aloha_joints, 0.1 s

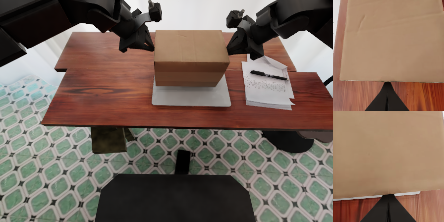R joints -62 42 60 -82 -53 55 48, 609 -154 120, 23 54 -81, 97 -2 26, 0. L joints 73 -36 -76 84 57 -44 -44, 613 79 135, 21 -56 -80, -96 1 -27, 0. Torso joints 240. Base. Camera 220 22 432, 50 2 -87, 1 -100 -1
[1.272, -0.636, -1.320, 1.465, 0.987, -0.769, -0.767, 0.00, -1.089, 0.738, 1.045, -1.433, -0.920, 0.967, 0.835, 0.00, 0.240, 0.000, 0.000, 0.000]

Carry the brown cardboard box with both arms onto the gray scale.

[1.262, -0.618, -1.320, 1.458, 0.973, -0.758, -0.761, 0.00, -1.076, 0.746, 1.038, -1.420, -0.896, 0.986, 0.807, 0.00, 0.240, 0.000, 0.000, 0.000]
